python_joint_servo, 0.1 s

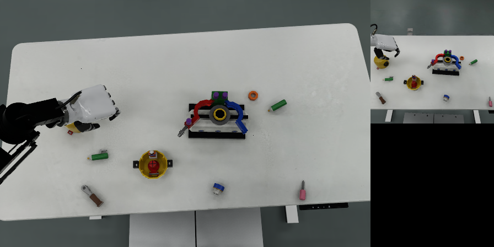R joints 10 -104 52 94 -47 16 23, 352 -394 280, 12 80 -59, 98 -18 -5, 25, tips -42 126 187, -45 172 205, -49 122 152, -69 128 142, -89 134 133. L joints -99 51 32 -83 97 -6 -28, 417 234 150, -14 -9 -99, 52 -86 1, 28, tips 37 97 198, 41 160 211, 44 111 155, 65 115 148, 87 119 142. Camera 158 27 959, 30 0 -95, 0 -100 0
right.servo_j([0.173, -1.809, 0.916, 1.643, -0.825, 0.274, 0.397])
right.gripper.move(0.025)
right.move_thumb(-0.042, 0.126, 0.187)
right.move_index(-0.045, 0.172, 0.205)
right.move_middle(-0.049, 0.122, 0.152)
right.move_ring(-0.069, 0.128, 0.142)
right.move_little(-0.089, 0.134, 0.133)
left.servo_j([-1.719, 0.897, 0.554, -1.449, 1.694, -0.098, -0.491])
left.gripper.move(0.028)
left.move_thumb(0.037, 0.097, 0.198)
left.move_index(0.041, 0.160, 0.211)
left.move_middle(0.044, 0.111, 0.155)
left.move_ring(0.065, 0.115, 0.148)
left.move_little(0.087, 0.119, 0.142)

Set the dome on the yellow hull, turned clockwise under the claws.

right.gripper.move(0.030)
right.move_thumb(-0.042, 0.127, 0.187)
right.move_middle(-0.049, 0.122, 0.151)
left.servo_j([-1.728, 0.916, 0.600, -1.409, 1.636, -0.101, -0.460])
left.gripper.move(0.034)
